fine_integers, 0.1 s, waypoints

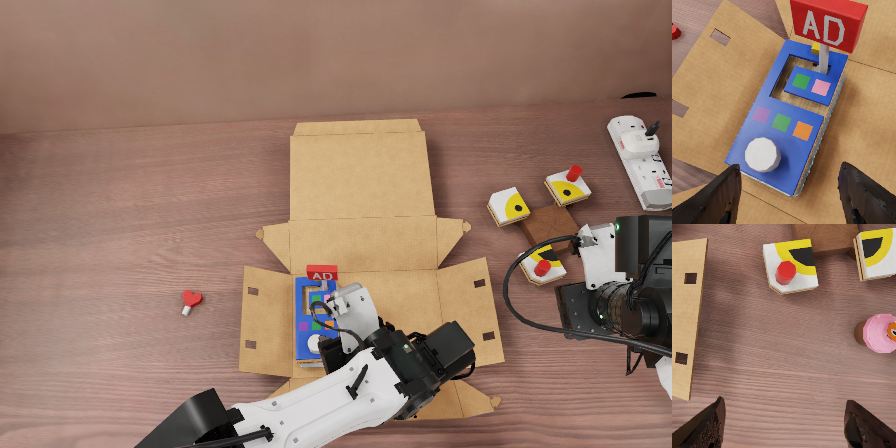R 267 -281 193, 42 -10 -90, 8 -99 14, 56. L 259 50 120, 61 36 -71, 40 -91 -12, 50. Camera 10 55 898, 49 -1 -87, -4 -100 -1
26732,-28064,19273,29454,1688,6391,5596,25940,5043,11957,-26399,-4897,-10392,4987

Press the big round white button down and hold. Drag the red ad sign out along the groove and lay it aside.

24970,-20550,18110,26827,8135,8376,4096,28425,5691,14545,-27576,2757,-8466,5002
